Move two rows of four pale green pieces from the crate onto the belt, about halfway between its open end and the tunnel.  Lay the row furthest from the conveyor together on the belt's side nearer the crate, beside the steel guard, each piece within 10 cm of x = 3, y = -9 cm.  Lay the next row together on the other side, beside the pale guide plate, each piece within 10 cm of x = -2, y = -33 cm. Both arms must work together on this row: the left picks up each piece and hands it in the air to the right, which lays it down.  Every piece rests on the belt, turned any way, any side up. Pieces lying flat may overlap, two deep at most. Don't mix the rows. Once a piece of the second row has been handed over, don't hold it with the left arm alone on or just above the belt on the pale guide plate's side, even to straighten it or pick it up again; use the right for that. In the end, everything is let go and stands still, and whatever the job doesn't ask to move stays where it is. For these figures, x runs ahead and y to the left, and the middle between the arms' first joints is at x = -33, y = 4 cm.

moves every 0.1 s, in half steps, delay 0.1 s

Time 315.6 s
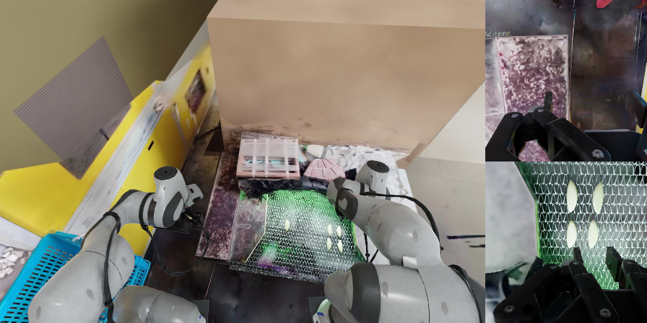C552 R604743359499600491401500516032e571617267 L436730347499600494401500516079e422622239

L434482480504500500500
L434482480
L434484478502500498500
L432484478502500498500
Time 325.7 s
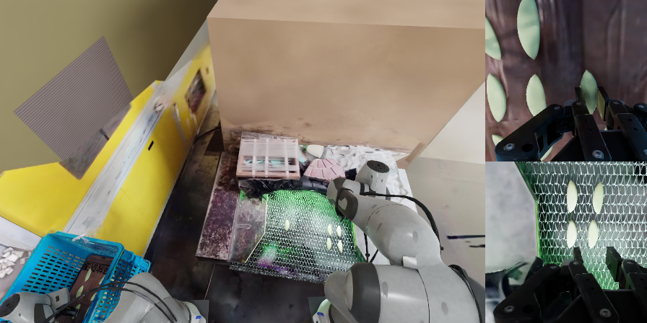C552 R604743359499600491401500516032e571617267 L305807280503600505402502520019e373665225

hold
hold
L502484498
L504468498
L512430497
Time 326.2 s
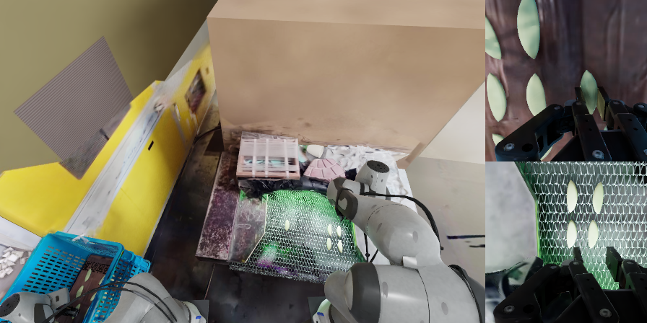C552 R604743359499600491401500516032e571617267 L305806280502600505402501520019e374663224

L520406498
L537394508
L550396520
L559398529
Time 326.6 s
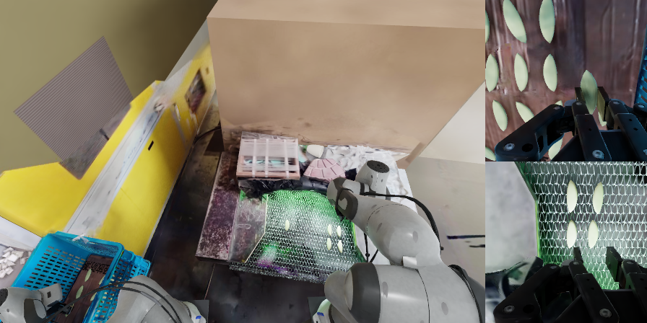C552 R604743359499600491401500516032e571617267 L309788282502600505402501520019e383651225

L559398527
L561400527500498498490
L563402531
L563402533
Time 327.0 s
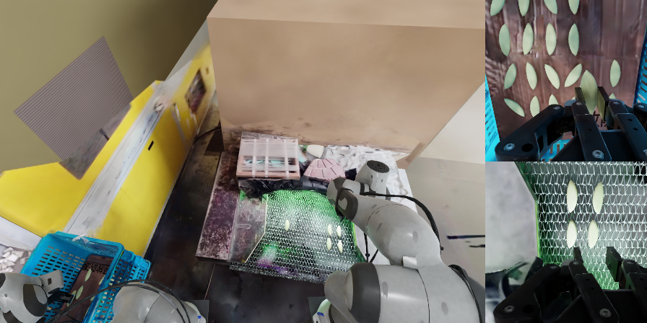C552 R604743359499600491401500516032e571617267 L321767289502600505402501519019e398636228

L562404535
L562406537500500496490
L562406541
L561406545
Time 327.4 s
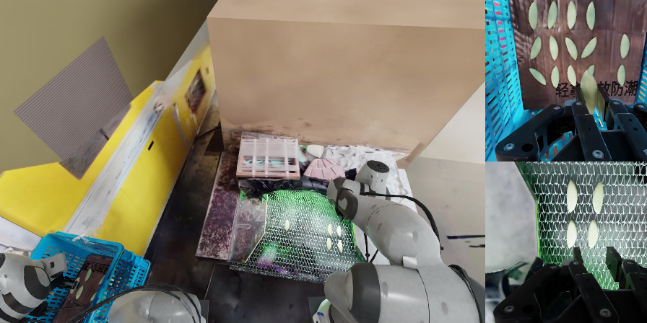C552 R604743359499600491401500516032e571617267 L332747297503600505402502519019e414630227

L561410545498498498490
L561416545
L561420545498500496490
L567430544
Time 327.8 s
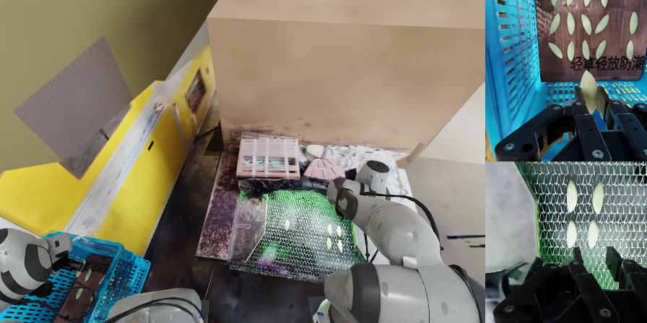C552 R604743359499600491401500516032e571617267 L344729308504600505402503518019e422632221

L573438545
L572460541498498500490
L567478532496498502490
L561488527
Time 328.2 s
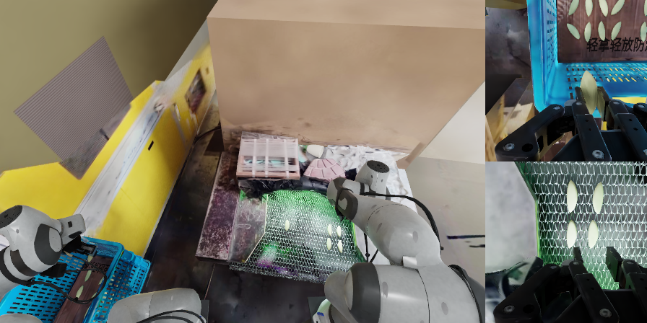C552 R604743359499600491401500516032e571617267 L358718317505600504402504517019e426633219

L565490528
L567496528498500502490
L567502528
L567504528
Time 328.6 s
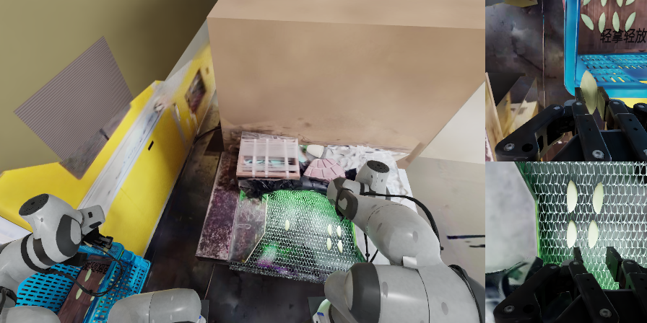C552 R604743359499600491401500516032e571617267 L371716323503600503402503517019e427634218

L565504528498500502490
L565506526
L565508528
L565510528500500502490
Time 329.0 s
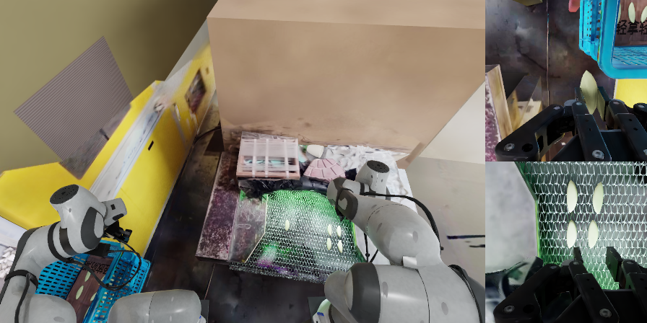C552 R604743359499600491401500516032e571617267 L385717329502600501402502517019e427634218

L565510526
L568512524
L566514524
L564516523498498500490
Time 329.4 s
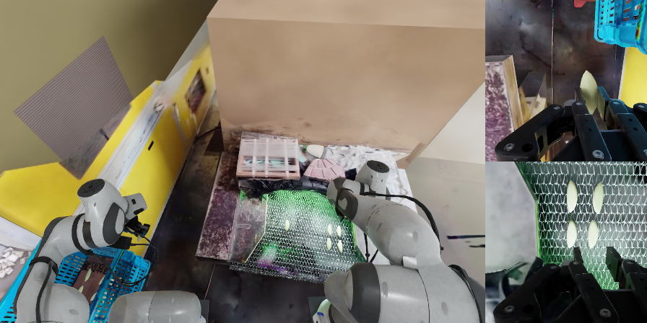C552 R604743359499600491401500516032e571617267 L398719335501600501402501517019e425633219

L566518524
L563518525
L564520523
L564520522
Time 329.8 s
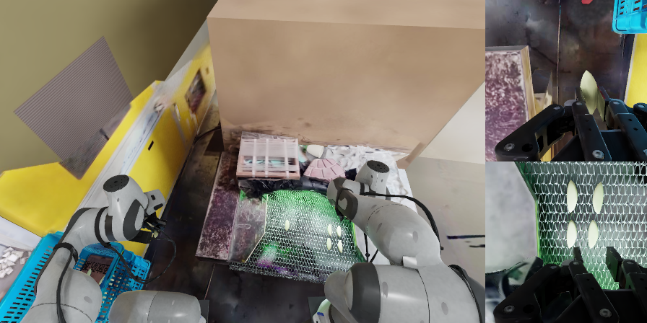C552 R604743359499600491401500516032e571617267 L412723340501600501401501517019e423630223

L566522522
L564522523498500502490
L562524523
L564524523
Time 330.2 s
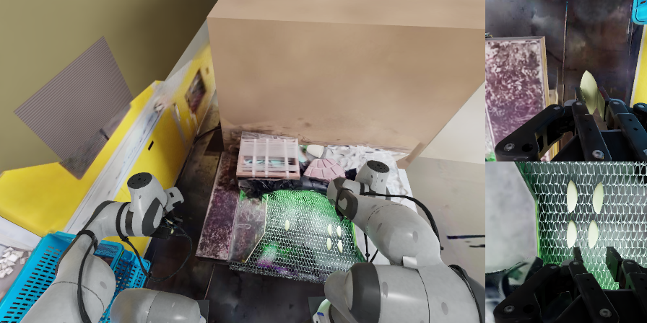C552 R604743359499600491401500516032e571617267 L425727345500600500401500517019e422627230

L564522522
L564522522
L564524522
L562524521
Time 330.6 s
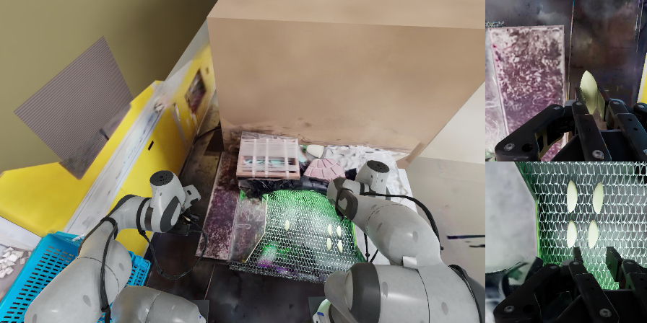C552 R604743359499600491401500516032e571617267 L438732350500600500401500517019e422622239

L562524521
L564522522
L564524522
L564524523
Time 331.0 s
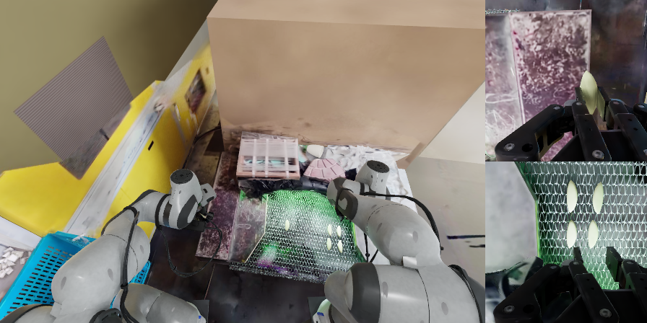C552 R604743359499600491401500516032e571617267 L451736354500600500401500517019e424618250

L562524523
L562522521
L562524521
L564524522
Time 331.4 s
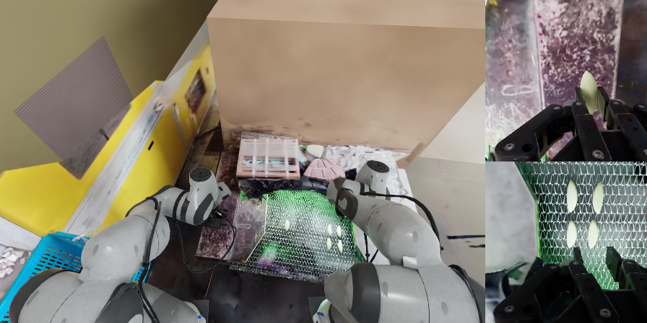C552 R604743359499600491401500516032e571617267 L465741359500600500401500517019e429616262

L564524522
L564524522
L562524521
L556522519
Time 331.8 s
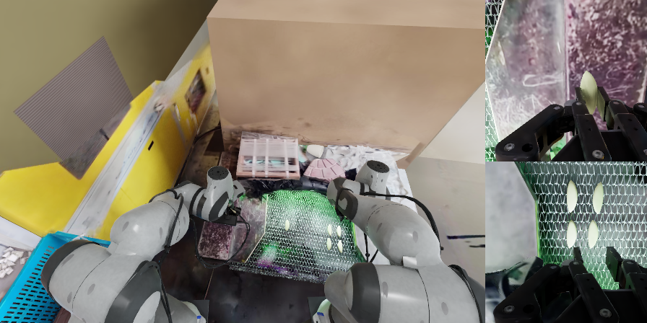C552 R604743359499600491401500516032e571617267 L478746364500600500401500517019e435616273

L537514512
L527510509
L527512509
L531514508
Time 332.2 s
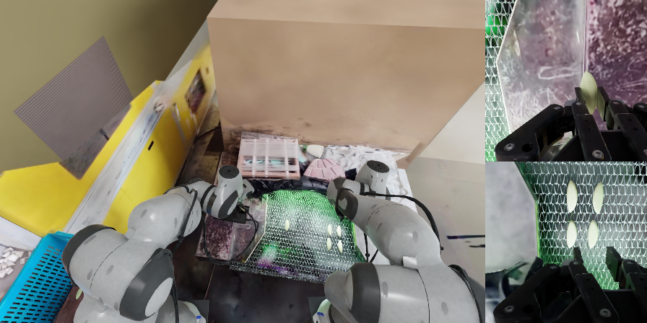C552 R604743359499600491401500516032e571617267 L486748367500600500401500517019e439617280

L525512507
L517508506
L516506504
L516508504
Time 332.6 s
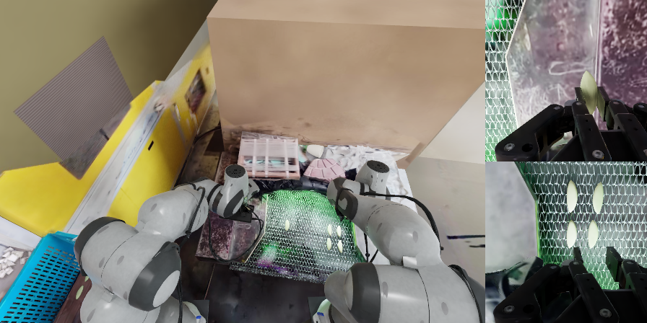C552 R604743359499600491401500516032e571617267 L491750368500600500401500517019e442617284

L514508504
L512508503
L512508501
L508504501
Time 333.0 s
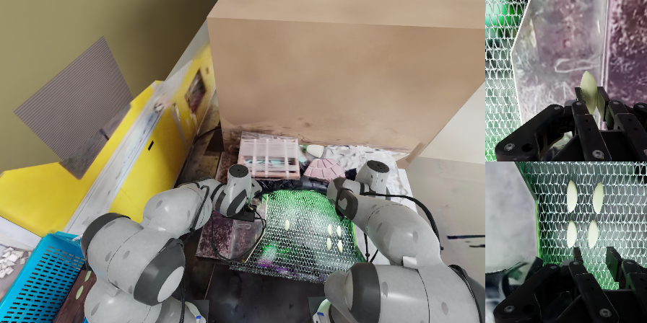C552 R604743359499600491401500516032e571617267 L493751369500600500401500517019e443618286

L504502498
hold
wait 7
L514508502
L530514501
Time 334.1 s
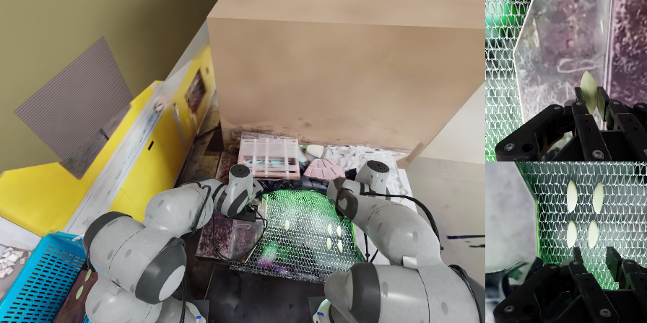C552 R604743359499600491401500516032e571617267 L494752369500600499401500517019e444618287

L554524504
L564526503
L550520504
L548520506
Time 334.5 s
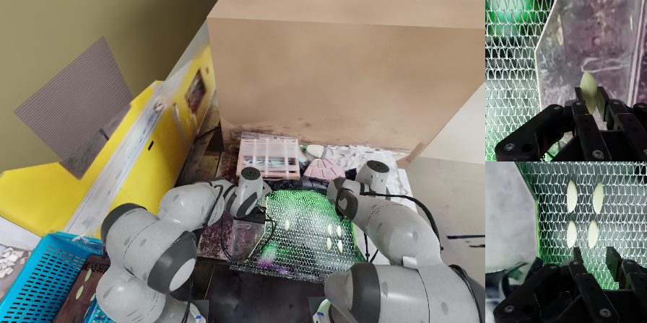C552 R604743359499600491401500516032e571617267 L505756369500600499401500517019e449621292

L554522506
L556524504
L554524504
L553522508
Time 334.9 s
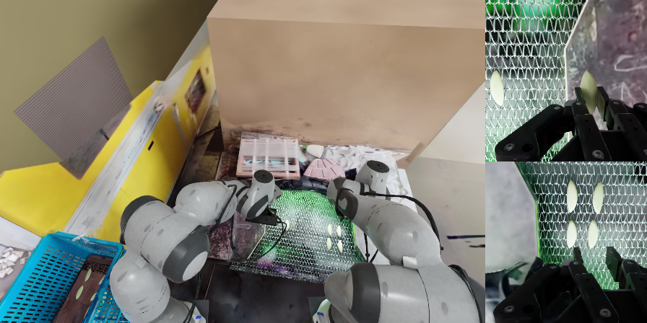C552 R604743359499600491401500516032e571617267 L516761369500600499401500517019e455624298

L554522504
L556526504
L556524506
L552520506
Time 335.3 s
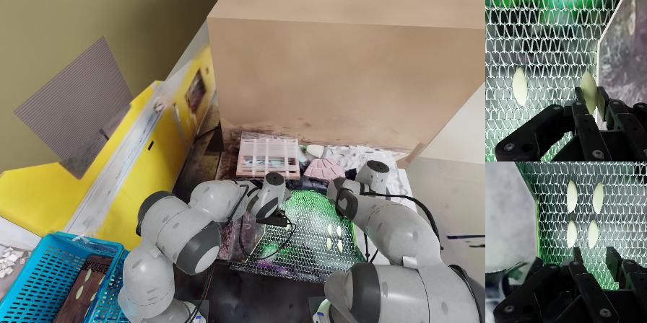C552 R604743359499600491401500516032e571617267 L527766370500600499401500517019e461629304

L546530503
L538536506
L528540505
L516536504
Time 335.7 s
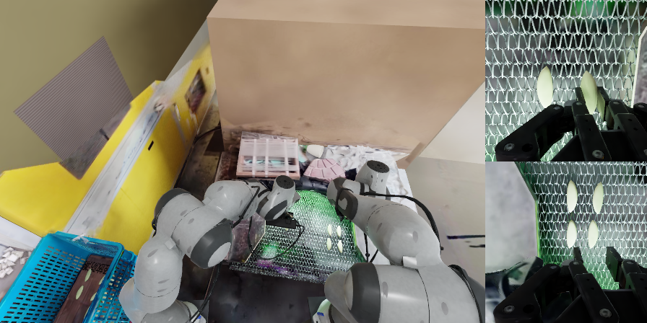C552 R604743359499600491401500516032e571617267 L536773370500600499401500517019e467634308

L502520504
L500514504
L502508502
L502506504
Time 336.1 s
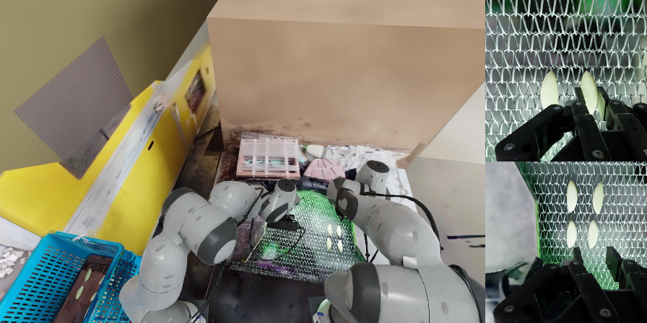C552 R604743359499600491401500516032e571617267 L537778370500600499401500517019e469637310

L500502504502500500514
L500500504502500500512
L500500502502500500512
L500500502502500500506
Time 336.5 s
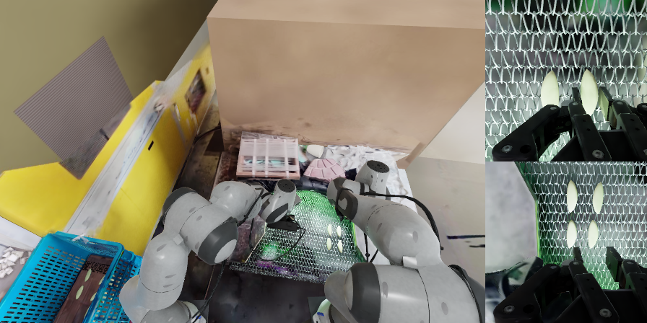C552 R604743359499600491401500516032e571617267 L537778370500600499401501516028e470637311

hold
hold
hold
hold
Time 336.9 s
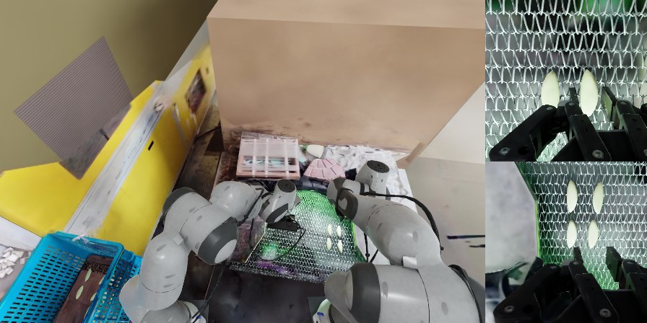C552 R604743359499600491401500516032e571617267 L537778370501600499401501516031e470637311

hold
hold
hold
L498482500
L498466500
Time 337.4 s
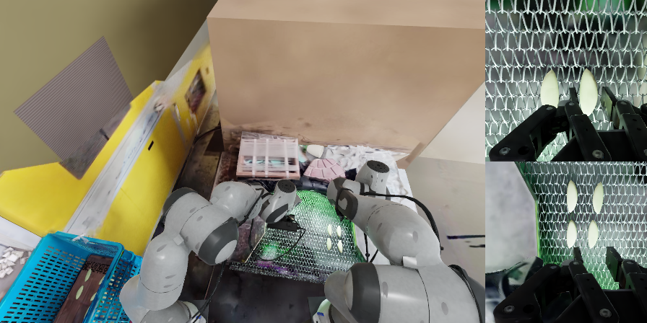C552 R604743359499600491401500516032e571617267 L537778370500600500401500516031e469637310

L480442498
L464432498
L444442498
L438458495
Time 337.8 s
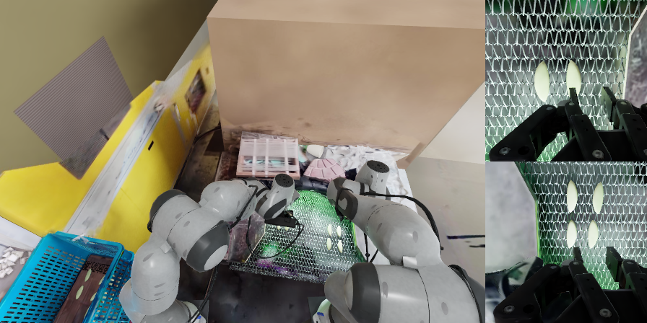C552 R604743359499600491401500516032e571617267 L532766371500600501401500516031e464631305

L457480493
L460478495
L458476497
L452474496
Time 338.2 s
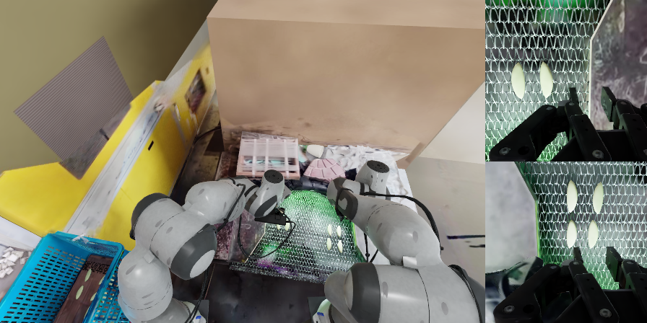C552 R604743359499600491401500516032e571617267 L522760370500600500401500516031e458626300

L474484497
L484492496
L482492498
L476486499
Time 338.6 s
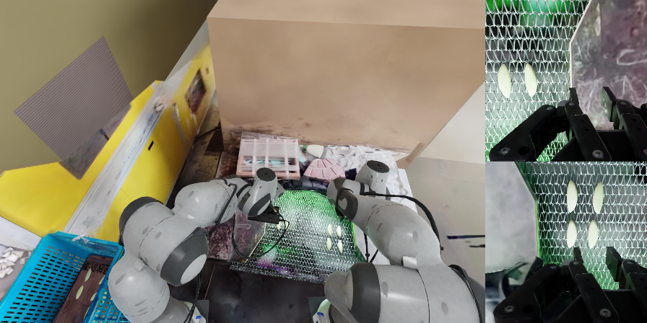C552 R604743359499600491401500516032e571617267 L516757370500600500401500516031e454623296

L480486498
L486492496
L486496498
L486492498
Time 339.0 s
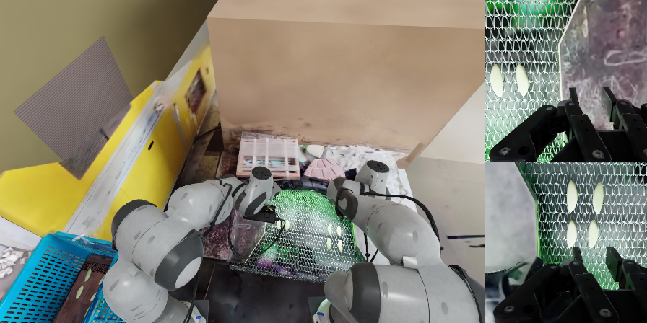C552 R604743359499600491401500516032e571617267 L512755370500600500401500516031e451622294

L486492498
L488492497
L494496499
hold
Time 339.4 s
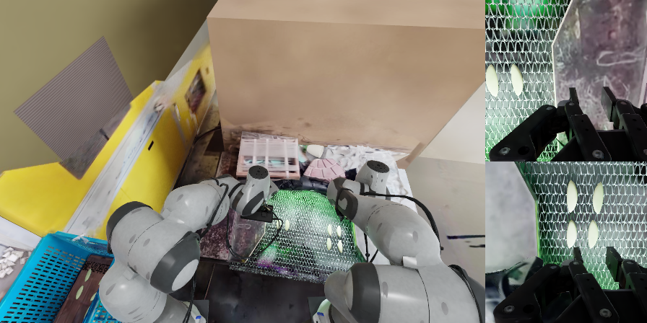C552 R604743359499600491401500516032e571617267 L510754370500600500401500516031e450621292

hold
hold
L483494494498502500540
L463490488500502500540
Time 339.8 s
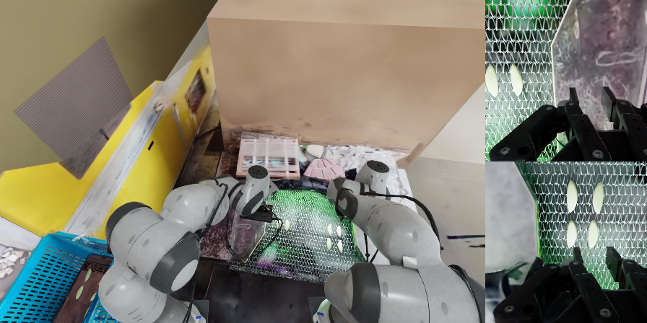C552 R604743359499600491401500516032e571617267 L509753370500600500401500517032e449620291

L442482481500500500540
L436478478500500500533
L440482481500500500524
L440482481500500500515
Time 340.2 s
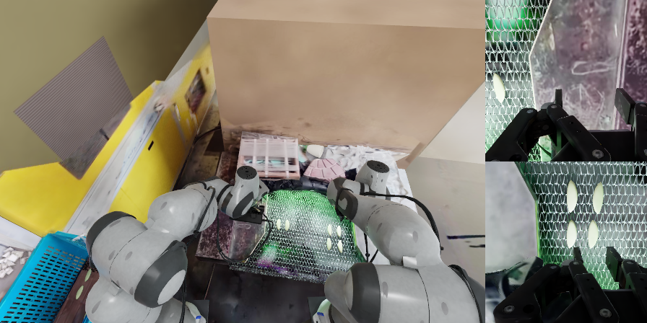C552 R604743359499600491401500516032e571617267 L498750366500600500401500517064e444618285

L438482479500500500507
L434480478
L434480478
L434480476
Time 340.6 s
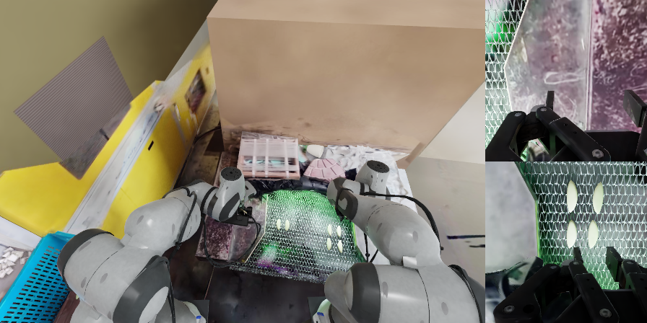C552 R604743359499600491401500516032e571617267 L485746362500600500401500516075e437616275

L434480478
L434480478
L434482480
L434480480
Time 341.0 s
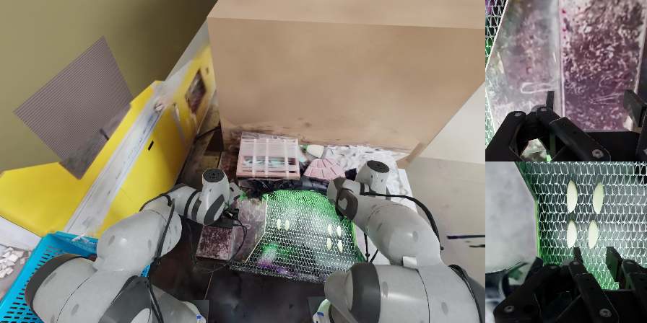C552 R604743359499600491401500516032e571617267 L472742358500600500401500516075e430616264

L434480478
L434480478
L434482478
L434480480
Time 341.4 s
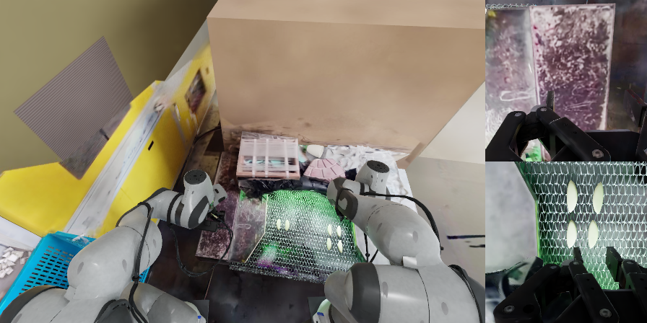C552 R604743359499600491401500516032e571617267 L458738354500600500401500516075e425618253

L434480478
L434480478
L432482478
L434482480
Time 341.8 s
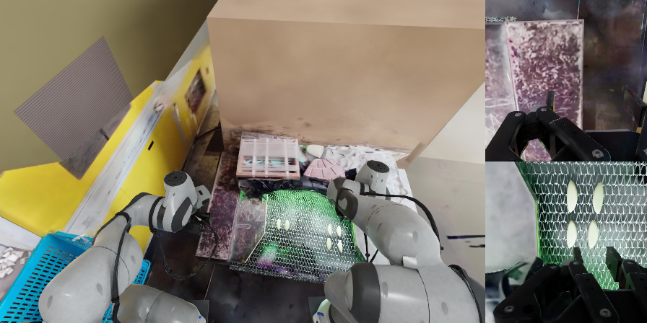C552 R604743359499600491401500516032e571617267 L444733350500600500401500516075e422621242

L434482480
L434480478
L434480478
L434480478
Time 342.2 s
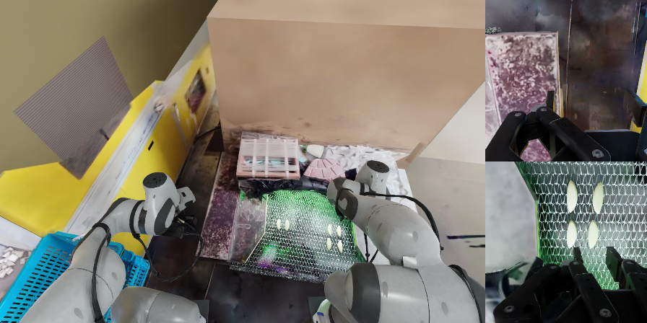C552 R604743359499600491401500516032e571617267 L431729346500600500401500516075e421625232

L434482478
L434482478
L434482478
L434484478
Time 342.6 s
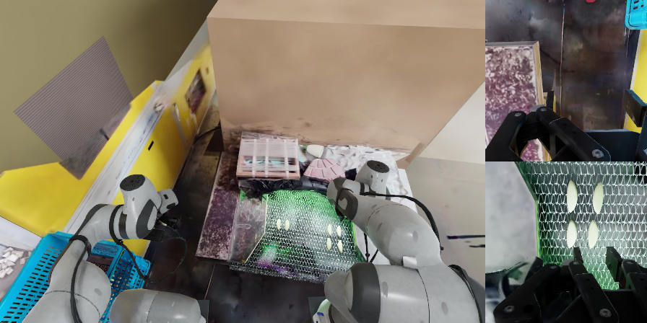C552 R604743359499600491401500516032e571617267 L417725341500600500401500516075e422629225

L432484476
L434484476
L434484476500502498500
L434486476
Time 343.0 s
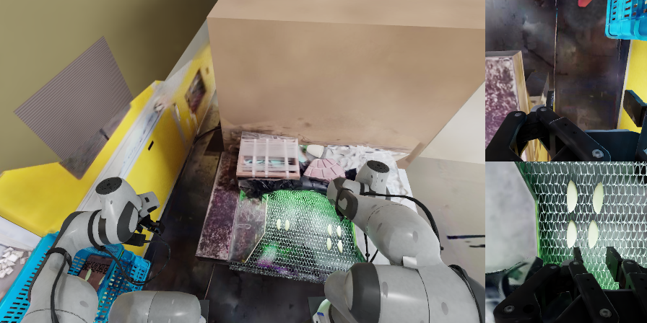C552 R604743359499600491401500516032e571617267 L403722337500600500401500517075e424632221

L433488474
L435490472502500500500
L435490472
L435490472502500498500
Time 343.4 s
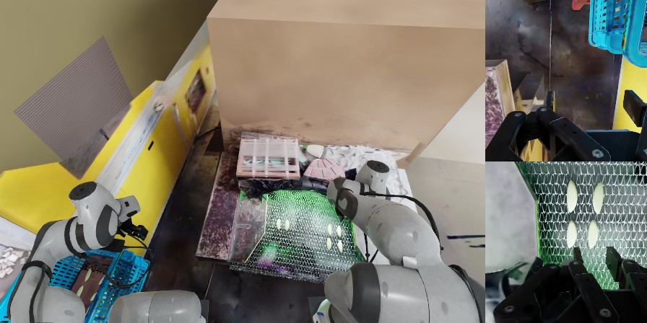C552 R604743359499600491401500516032e571617267 L390720331501600501401501517075e426633219

L435492472
L435496472500500498500
L435496470500500498500
L435498470502502498500
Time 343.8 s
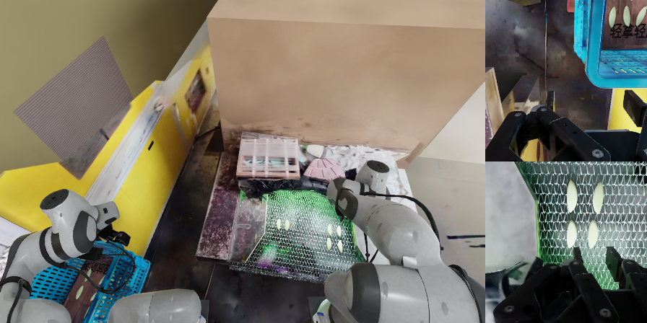C552 R604743359499600491401500516032e571617267 L376718326503600502401503517075e427634218

L433500470
L435502470502500498500
L435510474
L437520473502500498500
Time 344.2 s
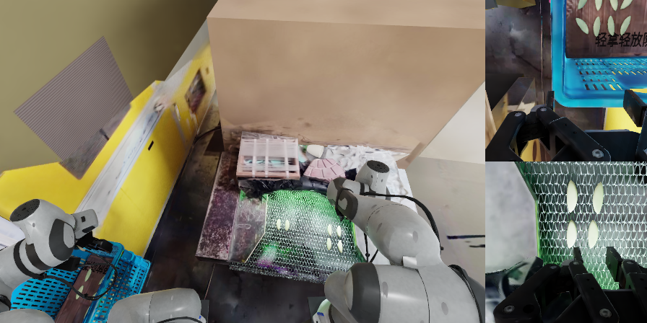C552 R604743359499600491401500516032e571617267 L363718319504600504402504517075e426633218

L437526475
L442532475504500498500
L446540480
L450548482504500500500
